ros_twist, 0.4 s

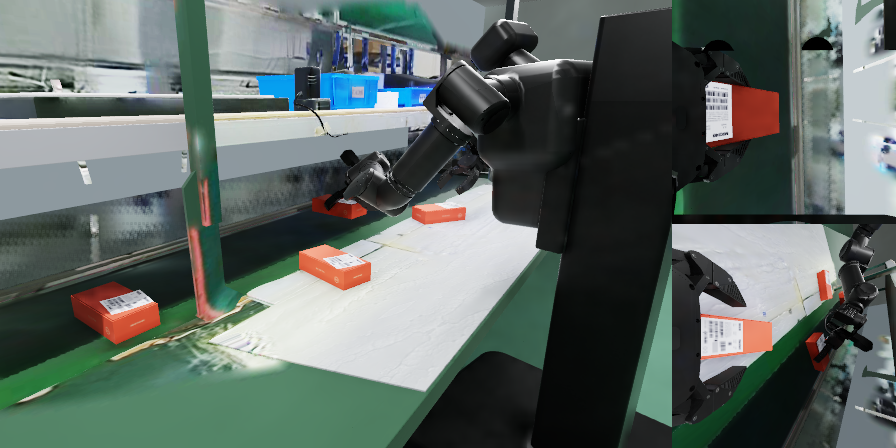R 395 -294 101, 25 69 -68, 94 -35 -1, 108. L 634 53 62, 73 13 -67, 17 -98 -1, 91. Camera -468 1031 433, 71 -64 -29, -67 -74 0

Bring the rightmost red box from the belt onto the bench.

right_twist: {linear: {x: 0.000, y: 0.000, z: 0.000}, angular: {x: 0.00, y: 0.00, z: 0.00}}
right_gripper: {position: 0.108}
left_twist: {linear: {x: 0.001, y: 0.001, z: 0.001}, angular: {x: 0.00, y: 0.00, z: 0.00}}
left_gripper: {position: 0.050}
